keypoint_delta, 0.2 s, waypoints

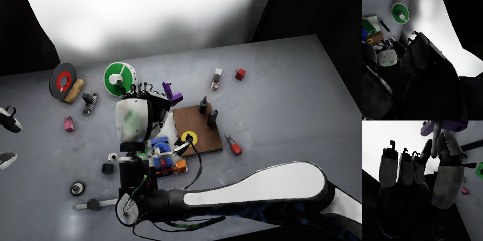R -50 494 277, 0 68 73, 20 72 -67, 10, tips 44 91 66, 45 55 71, 27 74 4, 40 74 -9, 51 73 -27. L -310 403 147, 76 64 10, 9 -25 96, 35, tips 35 -103 70, 35 -43 72, 12 -75 5, 24 -77 -10, 38 -77 -26. Camera 640, 0 90 43, 100 0 0

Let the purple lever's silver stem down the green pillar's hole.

R483499478510493505511479521t500500500 L512490495508471526524475515t500500500i500499500
